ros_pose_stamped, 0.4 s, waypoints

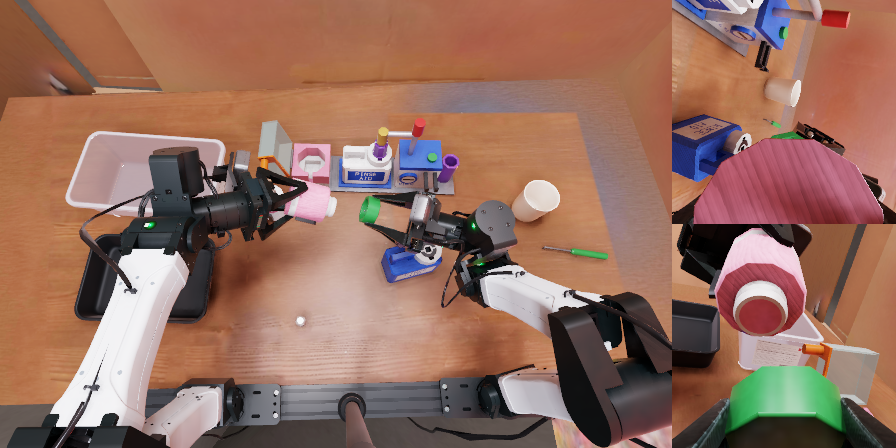R 311 -32 211, 31 95 1, 92 -30 25, 45. L 322 103 248, 33 -86 -39, 23 -32 92, 60. Camera 68 36 801, 35 0 -94, -3 -100 -1
right_pose: {position: {x: 0.3113, y: -0.0316, z: 0.2107}, orientation: {x: -0.510, y: -0.482, z: -0.624, w: 0.343}}
right_gripper: {position: 0.0454}
left_pose: {position: {x: 0.3223, y: 0.1031, z: 0.2483}, orientation: {x: 0.810, y: 0.191, z: 0.074, w: 0.549}}
left_gripper: {position: 0.0600}

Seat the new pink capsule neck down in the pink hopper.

right_pose: {position: {x: 0.3044, y: -0.0346, z: 0.2102}, orientation: {x: -0.501, y: -0.492, z: -0.620, w: 0.350}}
right_gripper: {position: 0.0000}
left_pose: {position: {x: 0.3282, y: 0.1047, z: 0.2543}, orientation: {x: 0.812, y: 0.170, z: 0.090, w: 0.552}}
left_gripper: {position: 0.0198}
